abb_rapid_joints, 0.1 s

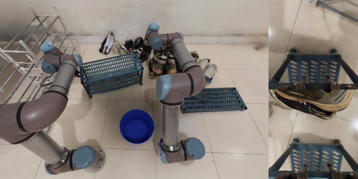R joints 93 -55 58 -94 -75 -100, 725 -80 234, 0 26 -97, -97 -23 -6, 36. L joints 95 -75 89 -109 -103 82, 602 451 235, 11 -22 -97, 97 24 6, 36. Camera -96 24 1000, 56 -2 -83, -7 -100 -2
T_ROB_R: MoveAbsJ [93.0,-55.0,58.4,-93.7,-75.3,-99.9], vmax, fine, tool0;
T_ROB_R: g_MoveTo 35.5;
T_ROB_L: MoveAbsJ [95.2,-75.2,88.6,-108.6,-102.7,82.2], vmax, fine, tool0;
T_ROB_L: g_MoveTo 35.6;

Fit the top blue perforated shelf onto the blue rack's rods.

T_ROB_R: MoveAbsJ [93.5,-53.6,56.4,-91.4,-75.1,-99.4], vmax, fine, tool0;
T_ROB_R: g_MoveTo 35.0;
T_ROB_L: MoveAbsJ [95.3,-73.7,86.7,-106.4,-103.6,82.3], vmax, fine, tool0;
T_ROB_L: g_MoveTo 35.2;
